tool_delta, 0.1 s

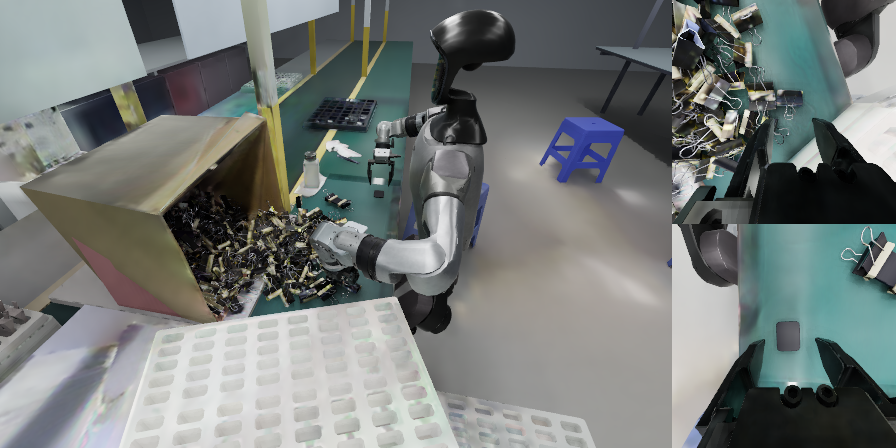R 151 541 940, -6 90 -43, -99 2 17, 58. L 21 516 478, 23 92 32, 82 -1 -57, 41. Camera 586, 0 61 79, 100 0 0

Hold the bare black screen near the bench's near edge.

R498499501501498498499 L503499503498499503499
